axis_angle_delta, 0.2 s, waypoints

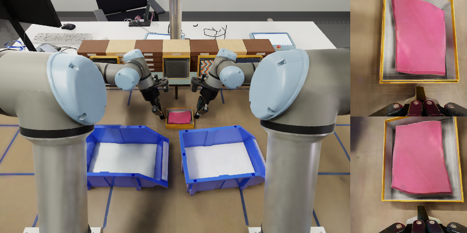R 587 -104 21, -30 34 -89, 95 2 -31, 0. L 585 60 21, -29 -34 -89, -95 -2 32, 0. Camera 0 0 759, 62 0 -78, 0 -100 0

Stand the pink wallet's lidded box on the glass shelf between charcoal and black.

right position: -0.2 0.6 0.0; rotation: -0.70 0.50 -0.51 0.2
left position: -0.2 -0.5 0.0; rotation: -0.29 0.67 -0.69 0.1
